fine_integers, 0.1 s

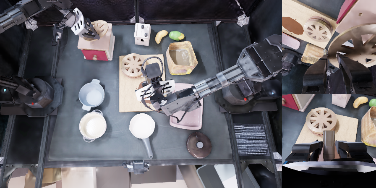R 12 -51 149, 71 20 -68, 28 -96 1, 24. L 200 168 209, -9 -49 -87, 88 36 -30, 16. Camera -282 -15 874, 32 0 -95, -2 -100 -1
1232,-5098,14946,-27596,-3986,-12074,2395,20033,16796,20910,15215,24320,-7092,1557

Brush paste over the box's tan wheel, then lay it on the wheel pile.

1251,-5102,14952,-27598,-3976,-12079,0,18584,14176,23154,14888,24568,-9851,0
